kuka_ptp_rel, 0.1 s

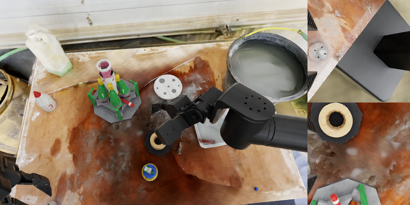R joints -65 -55 81 -130 6 35 59, 410 -48 96, 21 37 -91, 76 53 39, 63. L joints -76 94 -101 -109 9 -39 -80, 180 347 68, -38 -32 -87, -64 77 0, 62. Camera 155 -5 761, 44 -3 -90, -7 -100 0

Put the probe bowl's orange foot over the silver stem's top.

R: PTP_REL {A1 -2.08, A2 2.78, A3 2.64, A4 0.67, A5 4.04, A6 2.35, A7 2.83}
R: GRIP(61.6)
L: GRIP(62.2)
